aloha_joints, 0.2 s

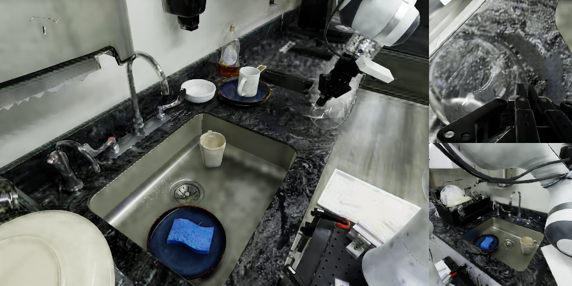R joints -41 6 -14 -130 28 126 -35, 349 -362 247, 25 28 -93, 58 72 38, 6. Camera 202 449 673, 44 -62 -65, -79 -61 5
[-0.714, 0.108, -0.241, -2.268, 0.494, 2.208, -0.617, 0.07]

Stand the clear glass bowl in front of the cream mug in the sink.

[-0.717, 0.038, -0.250, -2.239, 0.435, 2.112, -0.552, 0.00]
